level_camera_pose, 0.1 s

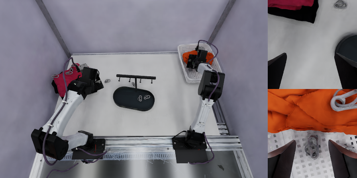R 442 905 763, 14 63 76, 99 -1 -17, 55. L -267 749 463, -27 72 64, 90 -5 43, 84. Camera 955, -2 86 52, 100 2 0
R611726441514563576599499483055 L433687366473572564590495543084

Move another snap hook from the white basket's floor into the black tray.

R610732439513566574599499483056
